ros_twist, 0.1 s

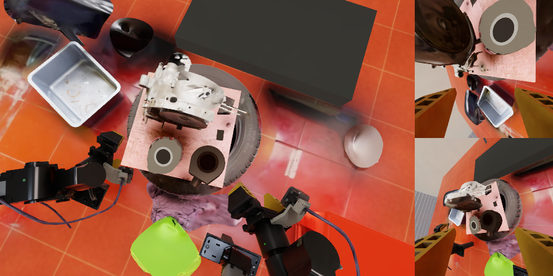R 229 -249 331, 68 44 -59, 3 -82 -57, 92. L 197 153 183, 66 -12 -74, -74 5 -67, 92. Camera 212 -136 834, 19 7 -98, 37 -93 0

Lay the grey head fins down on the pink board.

finished: true
